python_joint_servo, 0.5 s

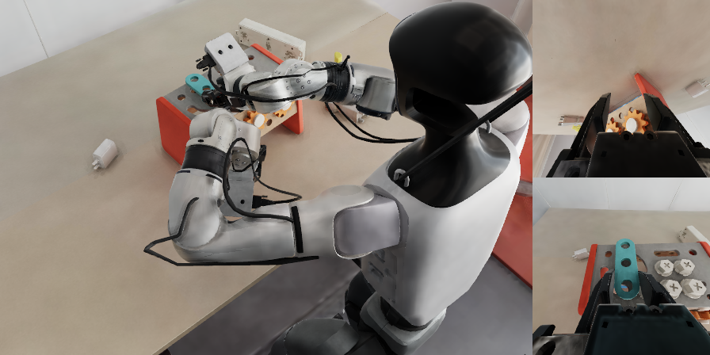R joints -95 2 47 37 98 31 -74, 389 121 181, 80 13 -58, 16 -99 0, 33. L joints -68 76 -42 -19 50 -81 -48, 261 161 101, 35 -10 -93, 58 81 13, 47. Camera -220 415 780, 52 -35 -78, -55 -83 0
right.servo_j([-1.661, 0.038, 0.823, 0.639, 1.716, 0.542, -1.299])
right.gripper.move(0.033)
left.servo_j([-1.187, 1.319, -0.738, -0.325, 0.865, -1.406, -0.843])
left.gripper.move(0.047)

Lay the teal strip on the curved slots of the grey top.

right.servo_j([-1.670, 0.088, 0.750, 0.688, 1.629, 0.584, -1.284])
right.gripper.move(0.022)
left.gripper.move(0.049)
